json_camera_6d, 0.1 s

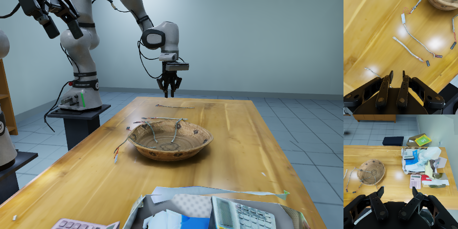R -218 -161 515, 43 88 19, -16 28 -95, 89. L -13 -100 1259, -2 96 27, -86 12 -49, 34. Camera 391, 0 -95 -31
{"right": {"position": [-0.218, -0.161, 0.515], "rotation": [0.887, -0.378, -0.265, -0.162, 0.283, -0.945], "gripper": 0.089}, "left": {"position": [-0.013, -0.100, 1.259], "rotation": [0.507, 0.239, -0.828, -0.862, 0.123, -0.492], "gripper": 0.034}}

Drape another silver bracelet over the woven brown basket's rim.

{"right": {"position": [-0.218, -0.161, 0.515], "rotation": [0.887, -0.378, -0.265, -0.162, 0.283, -0.945], "gripper": 0.089}, "left": {"position": [-0.022, -0.111, 1.302], "rotation": [0.645, 0.223, -0.731, -0.765, 0.186, -0.617], "gripper": 0.033}}
